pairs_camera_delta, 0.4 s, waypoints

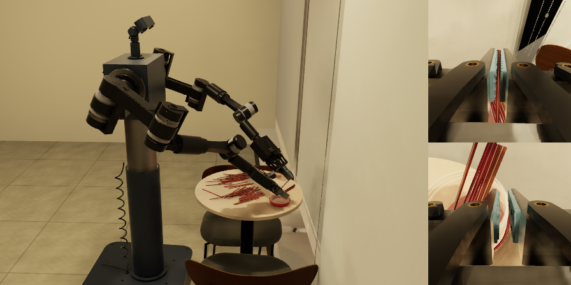R 299 222 1818, 74 53 42, 28 33 -90, 9. L 317 142 1809, 60 73 -31, -66 25 -70, 3. Camera 891, 0 -94 -34

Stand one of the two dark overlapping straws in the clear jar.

R: position x=+0 y=+0 z=+0 rotation rx=+0.0 ry=+0.1 rz=+0.0 grip=-5 | L: position x=-2 y=+12 z=+5 rotation rx=+0.2 ry=-0.5 rz=+0.0 grip=+16
